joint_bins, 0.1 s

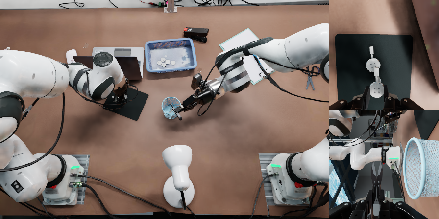R joints 4 37 32 -128 84 108 -71, 247 -15 156, -49 87 0, 0 0 -100, 17. L joints -46 10 9 -147 -5 158 -103, 364 254 54, 1 -1 -100, 94 -35 1, 27. Camera -46 29 1028, 32 2 -95, -1 -100 -2

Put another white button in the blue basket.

128 128 128 128 128 128 128 48 128 127 126 130 129 126 140 0
